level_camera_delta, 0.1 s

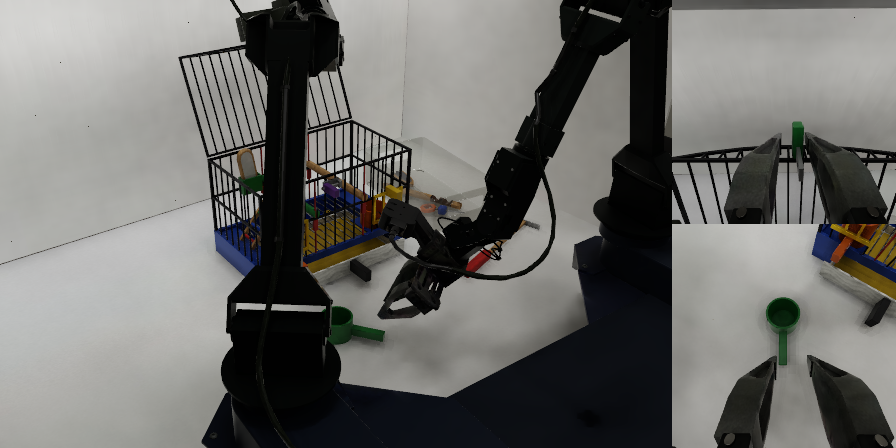R 78 603 814, -61 76 22, 32 -2 95, 33. L -143 314 1217, -56 33 76, 80 0 60, 25. Camera 668, 0 50 87, 100 0 0

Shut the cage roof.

R515496535504508505501 L501498501500500499475
